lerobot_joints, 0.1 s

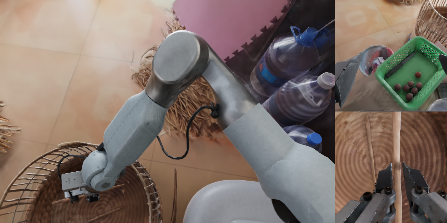R joints 39 43 -97 98 119 -24 21, 544 -157 351, 38 25 -89, 39 -92 -9, 13. L joints 143 -32 -138 -90 -50 34 79, 305 574 723, 71 -39 -59, -48 -88 -1, 92. Camera 252 -195 1189, 4 -35 -93, -99 -12 0
{"right_j1.pos": 38.6, "right_j2.pos": 43.2, "right_j3.pos": -97.2, "right_j4.pos": 98.4, "right_j5.pos": 118.8, "right_j6.pos": -24.4, "right_j7.pos": 21.4, "right_grip.pos": 14, "left_j1.pos": 143.2, "left_j2.pos": -32.0, "left_j3.pos": -137.6, "left_j4.pos": -90.3, "left_j5.pos": -49.7, "left_j6.pos": 33.9, "left_j7.pos": 79.4, "left_grip.pos": 100}

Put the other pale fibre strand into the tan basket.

{"right_j1.pos": 36.2, "right_j2.pos": 47.4, "right_j3.pos": -98.6, "right_j4.pos": 94.3, "right_j5.pos": 118.9, "right_j6.pos": -23.3, "right_j7.pos": 20.1, "right_grip.pos": 0, "left_j1.pos": 143.2, "left_j2.pos": -32.0, "left_j3.pos": -137.6, "left_j4.pos": -90.3, "left_j5.pos": -49.7, "left_j6.pos": 33.9, "left_j7.pos": 79.4, "left_grip.pos": 100}
